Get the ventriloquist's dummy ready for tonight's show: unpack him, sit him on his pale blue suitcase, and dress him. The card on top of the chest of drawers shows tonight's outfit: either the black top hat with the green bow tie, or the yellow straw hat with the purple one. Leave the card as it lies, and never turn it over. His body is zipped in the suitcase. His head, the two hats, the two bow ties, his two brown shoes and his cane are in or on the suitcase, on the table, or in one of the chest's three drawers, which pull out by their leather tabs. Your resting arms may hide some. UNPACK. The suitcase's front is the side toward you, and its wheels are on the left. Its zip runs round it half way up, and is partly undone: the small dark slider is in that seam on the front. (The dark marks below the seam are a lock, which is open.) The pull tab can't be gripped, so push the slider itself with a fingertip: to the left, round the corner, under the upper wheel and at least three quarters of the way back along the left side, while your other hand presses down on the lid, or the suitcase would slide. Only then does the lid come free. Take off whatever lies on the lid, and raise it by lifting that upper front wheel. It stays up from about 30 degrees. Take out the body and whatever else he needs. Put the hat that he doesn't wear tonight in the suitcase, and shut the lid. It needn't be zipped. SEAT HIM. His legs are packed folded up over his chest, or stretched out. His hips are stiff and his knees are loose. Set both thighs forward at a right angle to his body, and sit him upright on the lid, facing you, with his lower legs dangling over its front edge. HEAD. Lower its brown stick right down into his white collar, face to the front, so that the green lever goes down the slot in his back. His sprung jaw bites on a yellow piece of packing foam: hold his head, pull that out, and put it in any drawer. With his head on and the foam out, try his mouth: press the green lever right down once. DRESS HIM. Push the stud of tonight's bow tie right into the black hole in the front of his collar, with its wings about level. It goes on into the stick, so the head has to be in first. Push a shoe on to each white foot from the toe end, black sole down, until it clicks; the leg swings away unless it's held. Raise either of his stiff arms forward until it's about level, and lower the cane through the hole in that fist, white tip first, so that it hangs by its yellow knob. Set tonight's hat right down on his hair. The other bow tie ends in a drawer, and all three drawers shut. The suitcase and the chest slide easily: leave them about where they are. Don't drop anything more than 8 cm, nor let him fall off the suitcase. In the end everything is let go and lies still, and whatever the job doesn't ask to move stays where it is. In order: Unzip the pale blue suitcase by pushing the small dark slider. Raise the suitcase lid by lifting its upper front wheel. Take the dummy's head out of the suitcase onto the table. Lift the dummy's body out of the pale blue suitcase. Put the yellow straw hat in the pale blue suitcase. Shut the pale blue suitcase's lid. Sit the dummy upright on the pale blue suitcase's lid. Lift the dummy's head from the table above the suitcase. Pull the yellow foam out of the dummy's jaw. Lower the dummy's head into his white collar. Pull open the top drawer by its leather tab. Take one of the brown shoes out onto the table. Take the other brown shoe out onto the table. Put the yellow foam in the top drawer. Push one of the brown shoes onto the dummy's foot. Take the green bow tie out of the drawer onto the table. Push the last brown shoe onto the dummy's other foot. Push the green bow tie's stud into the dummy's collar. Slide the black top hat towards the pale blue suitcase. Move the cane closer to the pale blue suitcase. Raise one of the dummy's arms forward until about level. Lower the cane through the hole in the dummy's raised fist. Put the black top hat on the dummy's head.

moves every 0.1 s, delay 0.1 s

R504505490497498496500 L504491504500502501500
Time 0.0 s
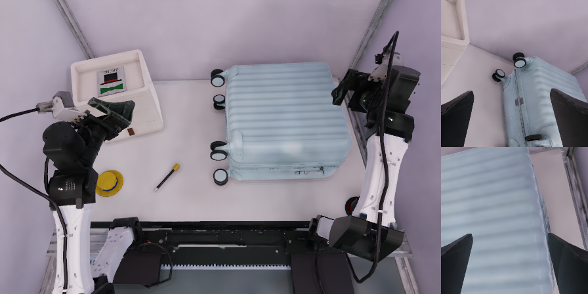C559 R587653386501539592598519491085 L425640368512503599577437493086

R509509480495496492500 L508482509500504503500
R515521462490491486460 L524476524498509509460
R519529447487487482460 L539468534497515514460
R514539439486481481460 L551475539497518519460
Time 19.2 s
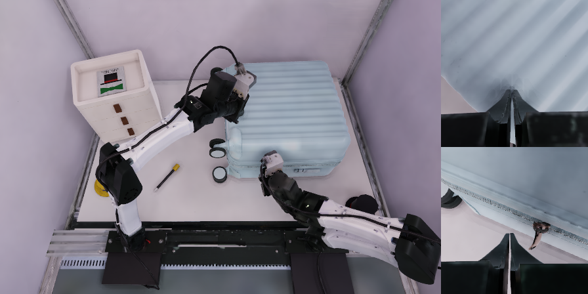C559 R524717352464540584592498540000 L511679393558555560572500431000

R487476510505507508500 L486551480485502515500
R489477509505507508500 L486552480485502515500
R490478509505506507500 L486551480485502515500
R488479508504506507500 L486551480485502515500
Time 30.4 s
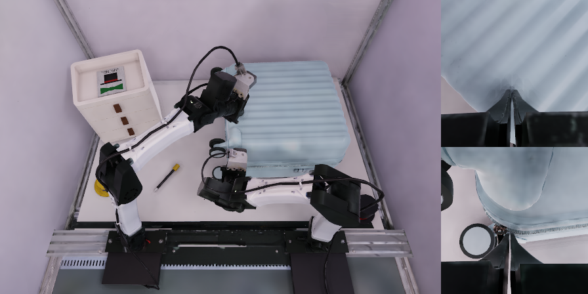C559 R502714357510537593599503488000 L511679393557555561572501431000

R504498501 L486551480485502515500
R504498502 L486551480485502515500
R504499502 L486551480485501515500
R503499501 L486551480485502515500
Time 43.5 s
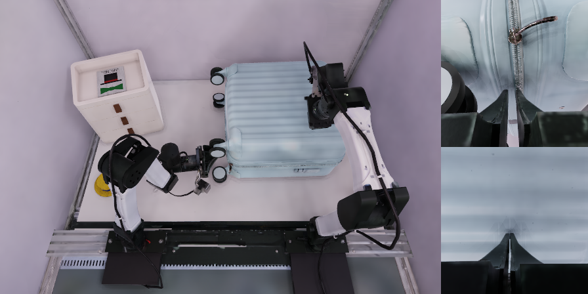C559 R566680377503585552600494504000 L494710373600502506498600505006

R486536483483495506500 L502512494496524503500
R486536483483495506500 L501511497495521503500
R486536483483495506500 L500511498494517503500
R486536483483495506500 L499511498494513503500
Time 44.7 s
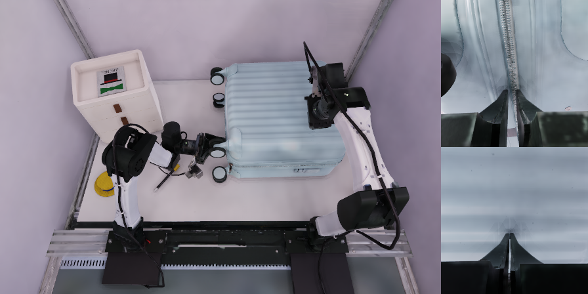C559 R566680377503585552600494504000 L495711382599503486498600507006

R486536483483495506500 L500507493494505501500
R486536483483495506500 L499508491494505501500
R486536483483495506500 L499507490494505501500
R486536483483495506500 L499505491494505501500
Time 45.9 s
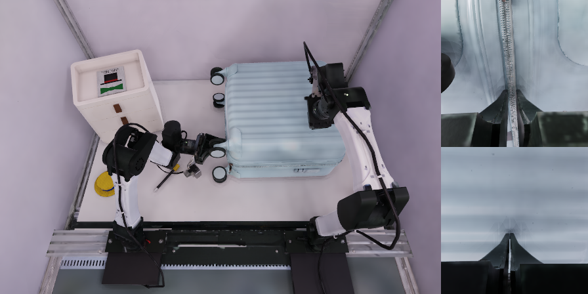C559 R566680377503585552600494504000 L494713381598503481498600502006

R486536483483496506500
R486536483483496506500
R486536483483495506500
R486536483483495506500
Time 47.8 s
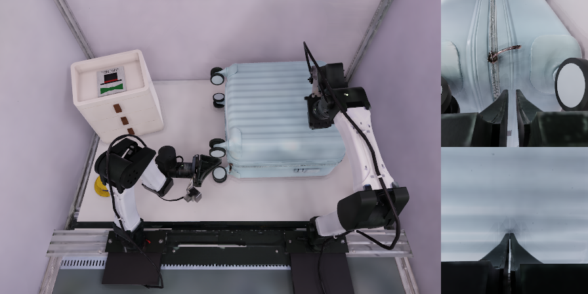C559 R566680377503585552600494504000 L491717362600508500492600494006

R486536483483496506500 L504484504506479497500
R486536483483496506500 L503485505506479497500
R486536483483495506500 L503486505505480497500
R486536483483496506500 L502485506505480497500
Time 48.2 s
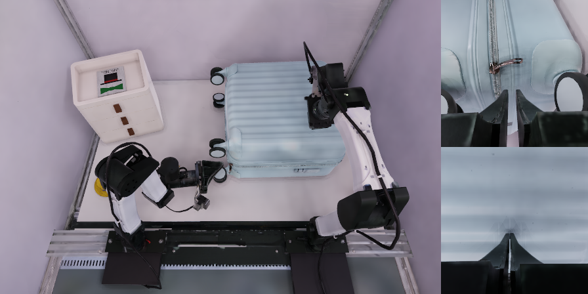C559 R566680377503585552600494504000 L493717359598509516491599495006

R486536483483496506500 L502485506505480497500
R486536483483496506500 L501484505505480497500
R486536483483496506500 L501485504504480497500
R486536483483496506500 L500485505504480497500
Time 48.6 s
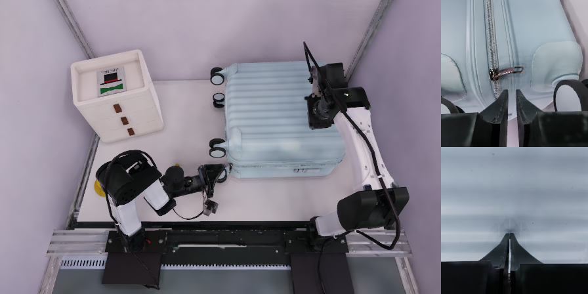C559 R566680377503585552600494504000 L494717358595511529490599495006

R486536483483496506500 L500487505503479497500
R486536483483495506500 L499490504502479498500
R486536483483495506500 L499492504501479498500
R486536483483496506500 L498492504501479498500
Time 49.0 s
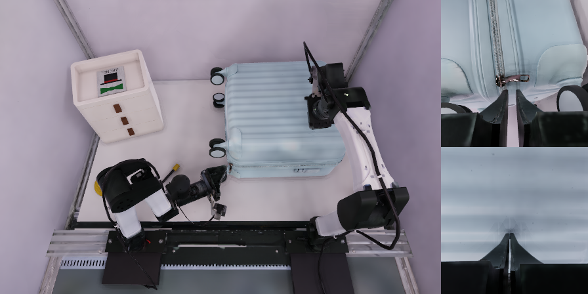C559 R566680377503585552600494504000 L496716356589512544490599495006

R486536483483496506500 L499490505502478496500
R486536483483496506500 L502488506503477495500
R486536483483496506500 L505486507504476494500
R486536483483496506500 L507487508503476493500
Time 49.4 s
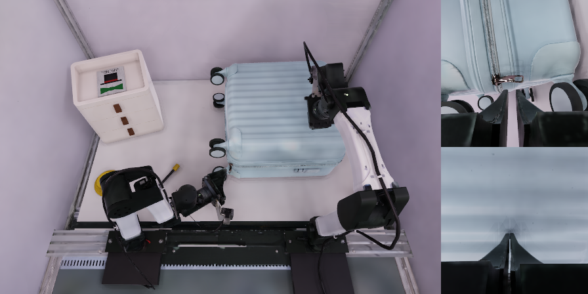C559 R566680377503585552600493504000 L496716354582513557489599494006

R486536483483496506500 L507489507503475494500
R486536483483496506500 L505490506503475494500
R486536483483496506500 L506490504503476494500
R486536483483496506500 L505492504502476494500
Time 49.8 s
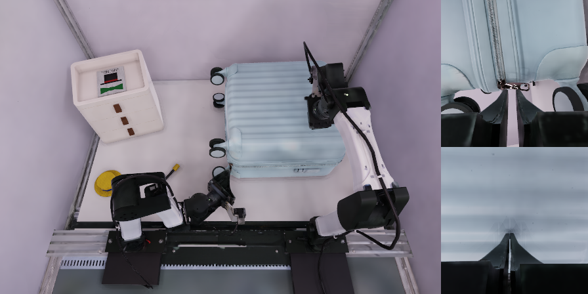C559 R566680377503585552600493504000 L499715353568509573491600495006

R486536483483496506500 L505493502502476494500
R486536483483496506500 L505494501502476494500
R486536483483496506500 L507495500502476495500
R486536483483496506500 L509496501502475495500
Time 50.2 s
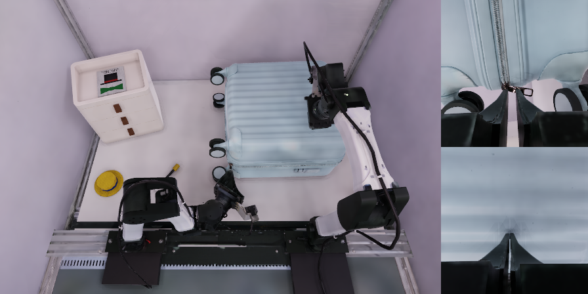C559 R566680377503585552600493504000 L501714353553506585494600496006

R486536483483496506500 L512495502501474496500
R486536483483496506500 L513497502501474496500
R486536483483496506500 L510498501500478498500
R486536483483496506500 L507501502500482499500
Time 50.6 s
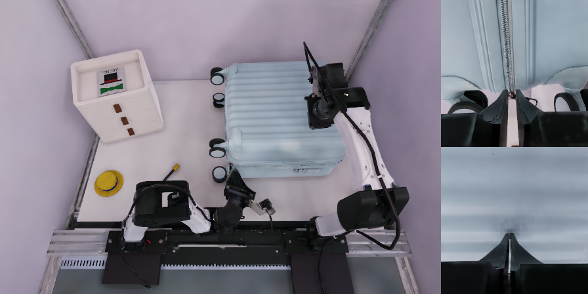C559 R566680377503585552600493504000 L506712354533504594499600496006

R486536483483496506500 L505502503500486500500
R486536483483496506500 L506502503500489499500
R486536482482496506500 L506501505500492498500
R486536483483496506500 L505500507501494498500
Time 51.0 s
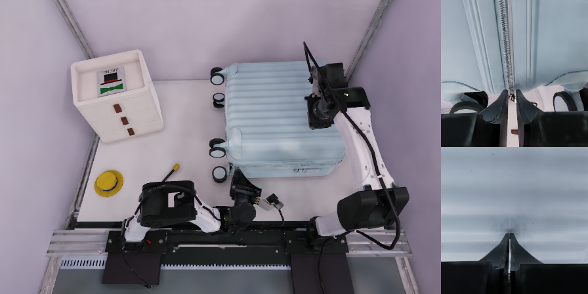C559 R566680377503585552600493504000 L507713355524505597497600496006

R486536483483496506500 L505500509501496498500
R486536483483496506500 L505500508501497498500
R486536483483496506500 L505498507501497497500
R486536483483496506500 L506496505501498497500
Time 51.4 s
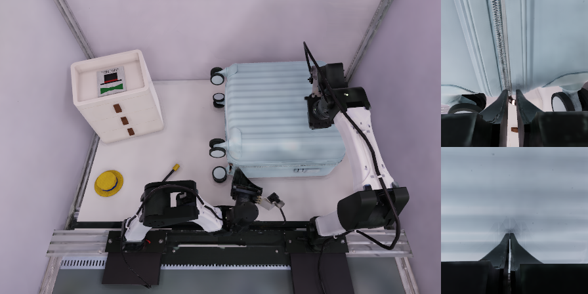C559 R566680377503585552600493504000 L507714355522505597496600496006

R486536482482496506500 L507496504501498497500
R486536483483496506500 L507497503501498497500
R486536483483496506500 L507496503501498497500
R486536483483496506500 L504497503501499497500
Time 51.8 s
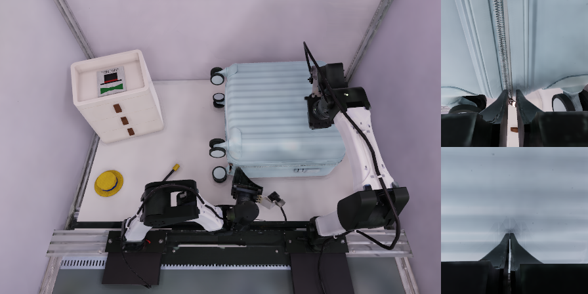C559 R566680377503585552600493504000 L508713356522505597498600496006

R486536483483496506500 L501498502
R486536483483496506500 L499499502
R486536483483496506500
R486536483483496506500
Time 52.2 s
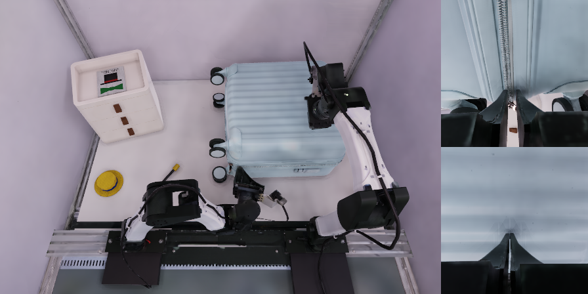C559 R566680377503585552600493504000 L508713357521504598499600496006

R486536483483496506500
R486536483483495506500
R486536483483496506500
R486536483483496506500
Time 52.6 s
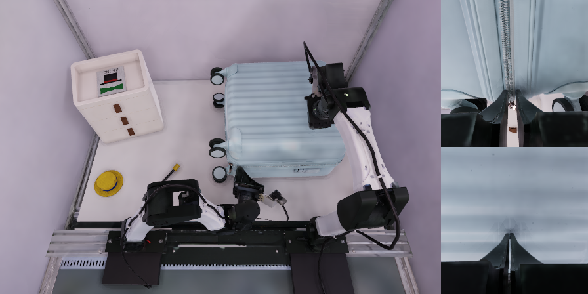C559 R566680377503585552600493504000 L508713357521503598500600497006

R486536482482496506500
R486536483483496506500 L498500500500501501500
R486536483483496506500 L497500501500503501500
R486536483483496506500 L493500502500506501500
R486536483483496506500 L490501503500510501500
R486536483483496506500 L486501504500515501500
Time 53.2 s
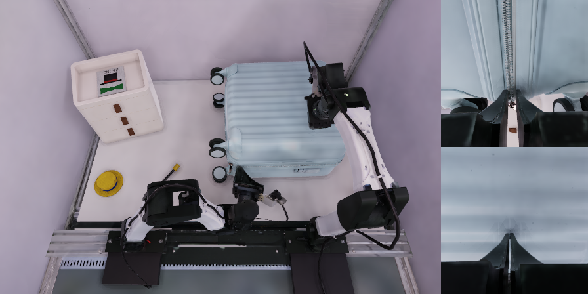C559 R566680377503585552600493504000 L507714357523503597499600497006

R486536483483496506500 L487497504500519500500
R486536482482496506500 L491491504500521498500
R486536482482496506500 L495489504501522496500
R486536482482496506500 L495488504501521496500
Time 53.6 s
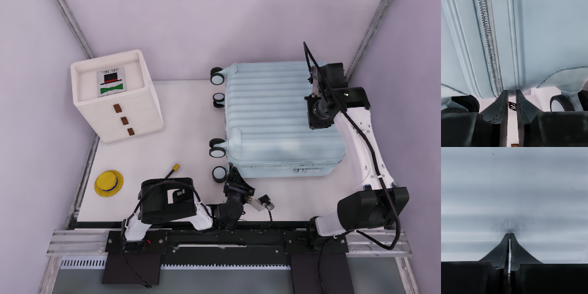C559 R566680377503585552600494504000 L504716358537506593495600496006

R486536482483496506500 L494488506501519496500
R486536482483496506500 L494487506501519495500
R486536482482496506500 L497486504501520495500
R486536482482496506500 L502485499501522495500
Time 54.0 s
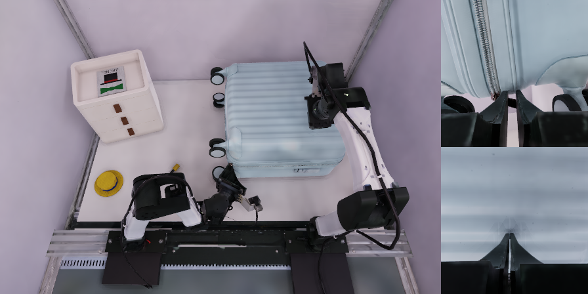C559 R566680377503585553600494504000 L500717361550507587493600496006

R486536482482496506500 L504485497501522495500
R486536482482496506500 L505485496501522495500
R486536482482496506500 L505485497501521495500
R486536482482496506500 L504485498501521496500
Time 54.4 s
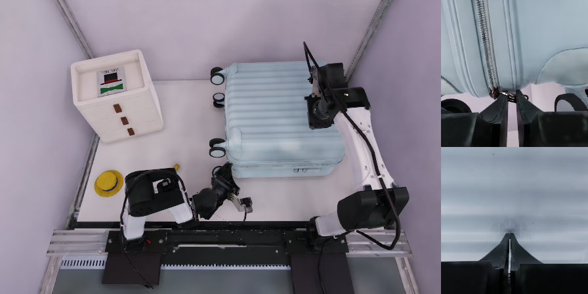C559 R566680377503585553600494504000 L499717362562509578492600495006

R486536482482496506500 L504485498501521496500
R486536482482496506500 L503485499501520496500
R486536482482496506500 L503485499501519495500
R486536482482496506500 L503484500502519495500
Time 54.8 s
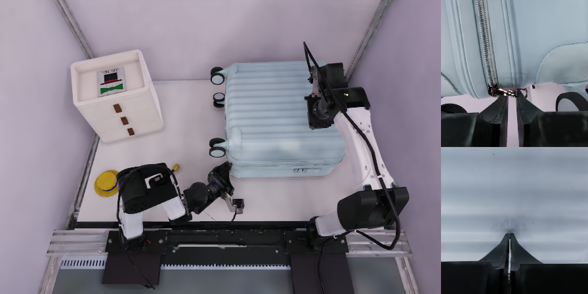C559 R566680377503585553600493504000 L498717363575511566490599494006

R486536482482496506500 L504484498502519495500
R486536482482496506500 L506486491502521496500
R486536482482496506500 L507488487502522496500
R486536482482496506500 L507488486502523496500
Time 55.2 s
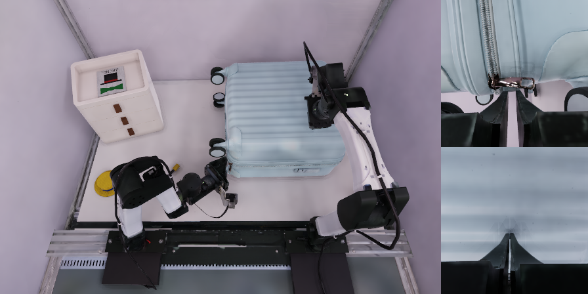C559 R566680377503585553600493504000 L497716367580510560492599494006

R486536482482496506500 L507488486503523497500
R486536482482496506500 L507488485503523496500
R486536482482496506500 L507488484503523496500
R486536482482496506500 L507489484503523496500
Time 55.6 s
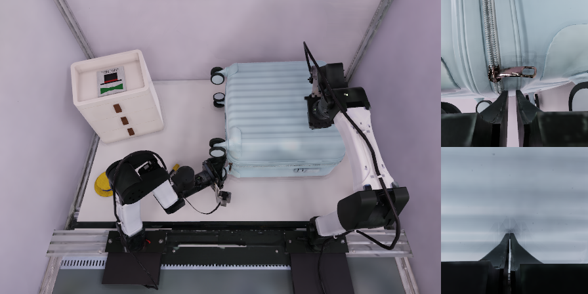C559 R566680377503585553600493504000 L496715369588508547493600496006

R486536482482496506500 L507491485503523497500
R486536482482496506500 L506493486502522497500
R486536482482496506500 L506495488502521498500
R486536482482496506500 L507496490502521498500
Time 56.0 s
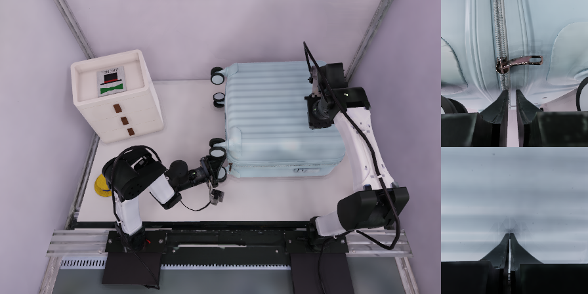C559 R566680377503585553600493504000 L496714368593506536494600498006

R486536482482496506500 L507496490502522498500
R486536482482496506500 L506497491501522499500
R486536482482496506500 L506498490501522499500
R486536482482496506500 L506500490500523500500
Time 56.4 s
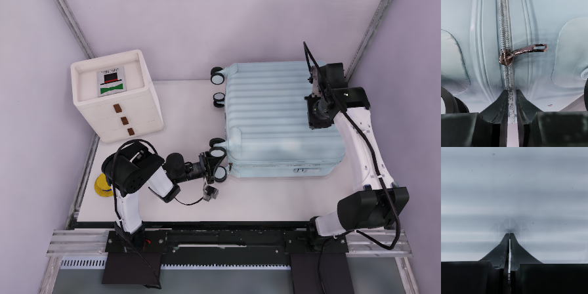C559 R566680377503585553600493504000 L496712370598502521497600502006

R486536482482496506500 L505505490499523502500
R486536482482496506500 L504508491497523503500
R486536482482496506500 L504508490497524503500
R486536482482496506500 L504510488496519503500
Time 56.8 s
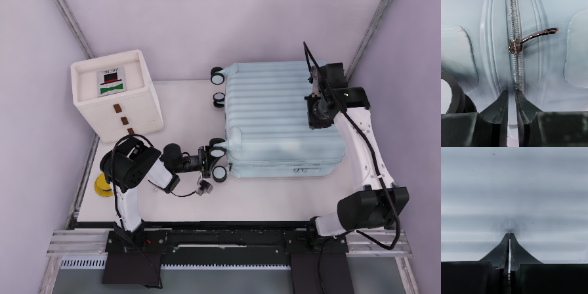C559 R566680377503585553600493504000 L496710373600501506498600505006

R486536482482496506500 L504511488495519503500
R486536482482496506500 L503511489495520503500
R486536482482496506500 L503511489494518503500
R486536482482496506500 L504511488494514503500
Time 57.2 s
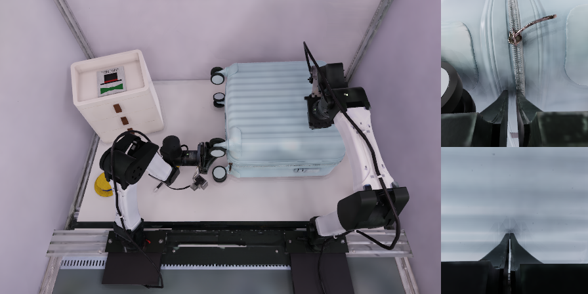C559 R566680377503585553600493504000 L496710375600502494499600507006

R486536482482496506500 L504511484494511503500
R486536482482496506500 L503511485494508503500
R486536482482496506500 L503511485494508503500
R486536482482496506500 L503510486493507503500
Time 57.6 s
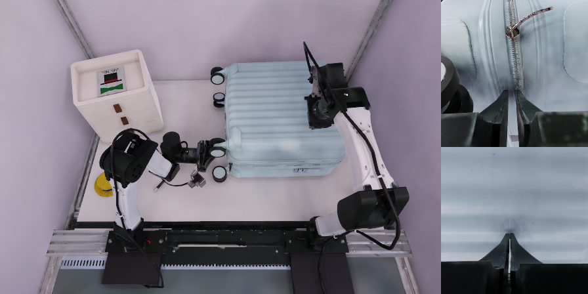C559 R566680377503585553600493504000 L496711374600502491498600507006

R486536482482496506500 L503509486494507502500
R486536482482496506500 L503506488495506502500
R486536482482496506500 L503504491496504501500
R486536482482496506500 L503503492497504501500
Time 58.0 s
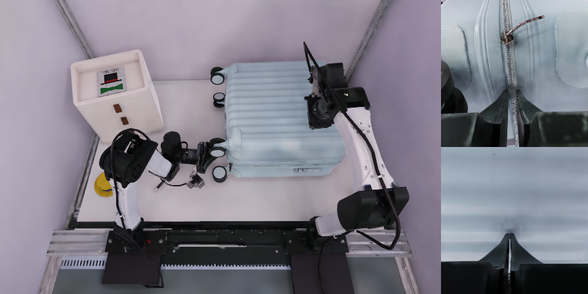C559 R566680377503585553600493504000 L495713373599504488497600504006

R486536482482496506500 L503501494
R486536482482496506500 L503500495
R486536482482496506500 L503500495
R486536482482496506500 L498500494499502500495
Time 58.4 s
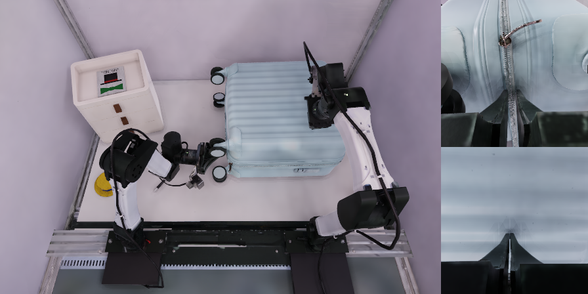C559 R566680377503585553600493504000 L496713372599504487496600502006

R486536482482496506500 L493500494499503500495
R486536482482496506500 L486501492
R486536482482496506500 L480501492499501500500
R486536482482496506500 L481499492500493500500
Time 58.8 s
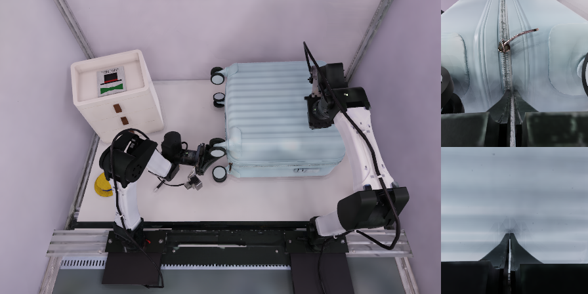C559 R566680377503585553600493504000 L495714370598504482496600500000

R486536482482496506500 L485497492501486500500
R486536482482496506500 L490494494503480500500
R486536482482496506500 L494490500505476500500
R486536482482496506500 L496488502506474499500
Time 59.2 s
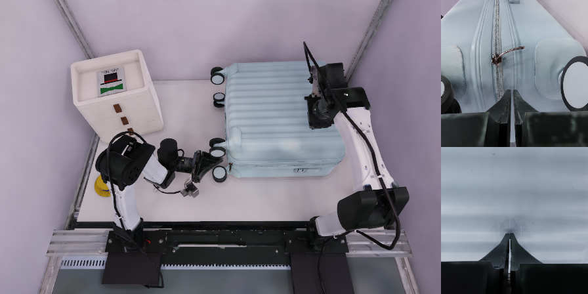C559 R566680377503585553600493504000 L492716364599506486493600496000

R486536482482496506500 L495487505506472499500
R486536482482496506500 L493487507505470498500
R486536482482496506500 L492486508505469498500
R486536482482496506500 L492485511505469497500
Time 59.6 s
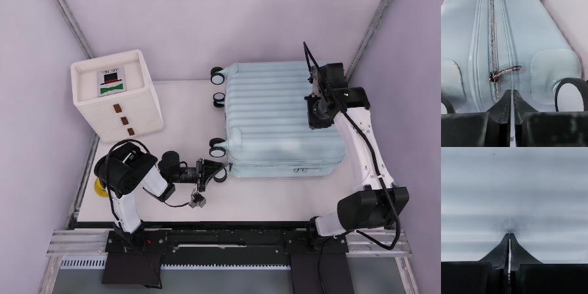C559 R566680377503585553600493504000 L494717358599510503490599496000

R486536482482496506500 L491483513505470496500
R486536482482496506500 L490483516505470495500
R486536482482496506500 L488482516505470495500
R486536482482496506500 L488481516505471494500
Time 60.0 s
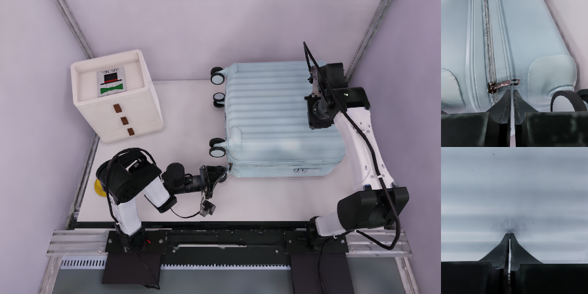C559 R566680377503585553600493504000 L497718355597513519488599495000

R486536482482496506500 L487480516505471493500
R486536482482496506500 L486479516505471493500
R486536482482496506500 L485480515504471493500
R486536482482496506500 L484481514503471493500
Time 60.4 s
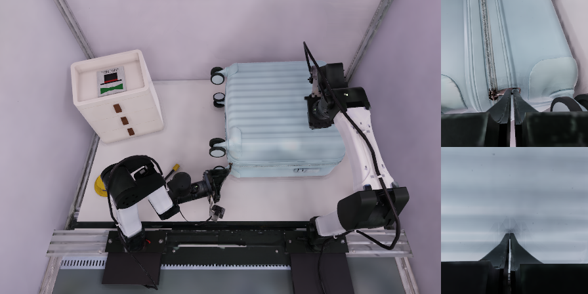C559 R566680377503585553600493504000 L499718354594513532487599496000

R486536482482496506500 L484481514503470492500
R486536482482496506500 L484481515503470492500
R486536482482496506500 L484481515503470492500
R486536482482496506500 L485481517503470491500
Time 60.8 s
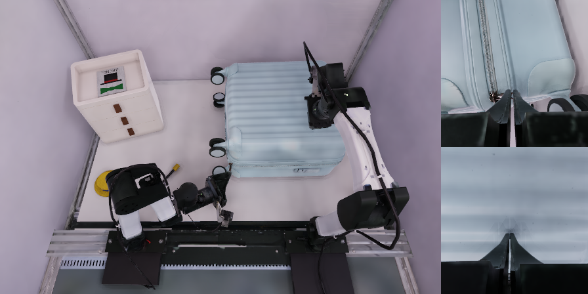C559 R566680377503585553600493504000 L500718352588514546487599495000

R486536482482496506500 L487481517502471491500
R486536482482496506500 L488483516502471492500
R486536482482496506500 L487486515501471493500
R486536482482496506500 L489488514501469493500
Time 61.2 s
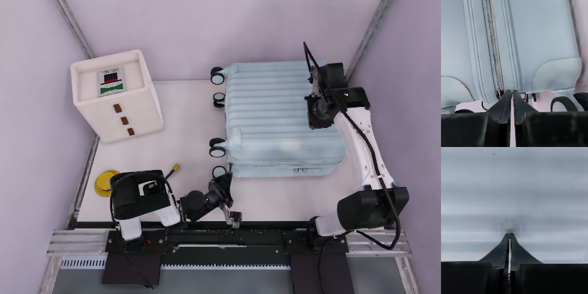C559 R566680377503585553600493504000 L501716351578511561489599496000

R486536482482496506500 L490491514501467493500
R486536482482496506500 L492492515501465493500
R486536482482496506500 L491492515502463493500
R486536482482496506500 L490491514502463493500
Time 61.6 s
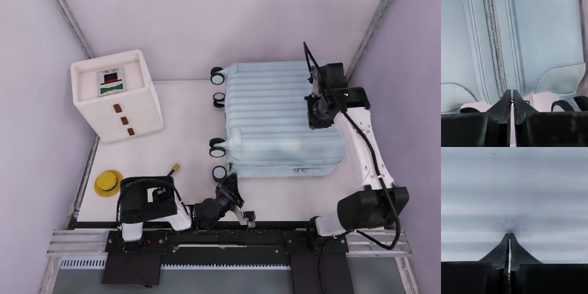C559 R566680377503585553600493504000 L506715351564509576491599496000

R486536482482496506500 L488492512502463493500
R486536482482496506500 L487494510501463493500
R486536482482496506500 L487495509501463494500
R486536482482496506500 L484496508501470494500
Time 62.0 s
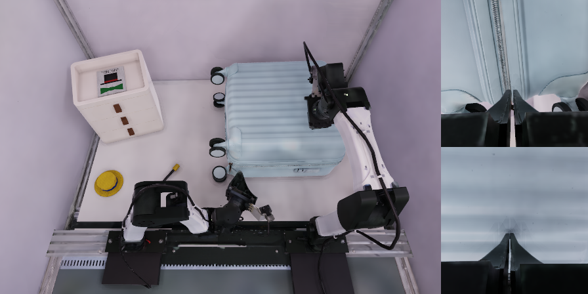C559 R566680377503585553600493504000 L510714352547507588493600496000

R486536482482496506500 L482497509501474495500
R486536482482496506500 L480498511502478496500
R486536482482496506500 L483497511502482495500
R486536482482496506500 L485496512502485494500
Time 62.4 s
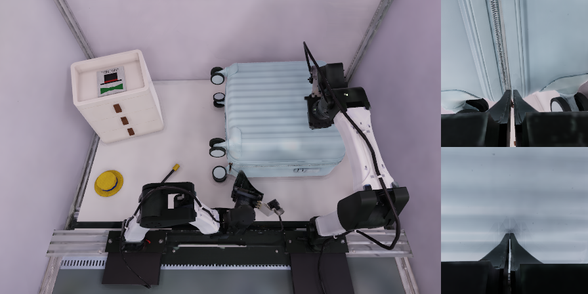C559 R566680377503585553600493504000 L510714353532506595494600495000

R486536482482496506500 L484495514501487494500
R486536482482496506500 L486494515501488494500
R486536482482496506500 L486494515501489493500
R486536482482496506500 L485494514502489493500
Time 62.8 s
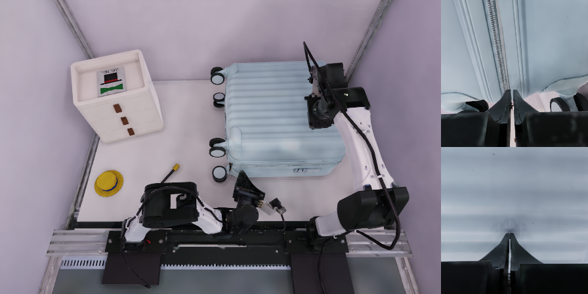C559 R566680377503585553600493504000 L511714353530507595493600495000

R486536482482496506500 L485495512502490493500
R486536482482496506500 L486495510502490493500
R486536482482496506500 L486493510502490493500
R486536482482496506500 L486491510502490492500
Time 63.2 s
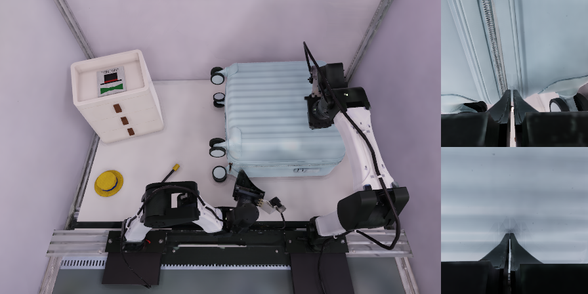C559 R566680377503585553600493504000 L510715354529507595492600495000

R486536482482496506500 L487492509502491493500
R486536482482496506500 L490493505501493494500
R486536482482496506500 L494496502501496495500
R486536482482496506500 L498498499500498497500
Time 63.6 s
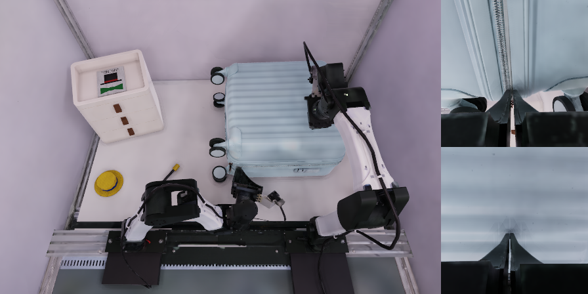C559 R566680377503585553600493504000 L507713357522504597497600496000

R486536482482496506500
R486536482482496506500
R486536482482496506500
R486536482482496506500
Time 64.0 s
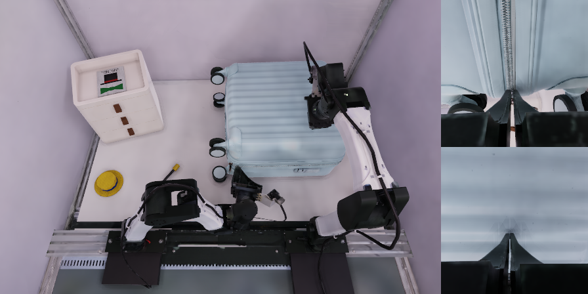C559 R566680377503585553600493504000 L507713357521503598500600497000

R486536482482496506500
R486536482482496506500
R486536482482496506500 L500501500500504502500
R486536482482496506500 L498500501500506502500
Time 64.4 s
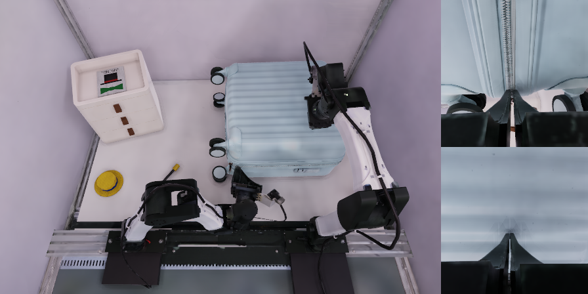C559 R566680377503585553600493504000 L507713357521503598501600496000

R486536482482496506500 L495500502500511502500
R486536482482496506500 L490500502501515502500
R486536482482496506500 L487498504501518502500
R486536482482496506500 L490492505502518499500
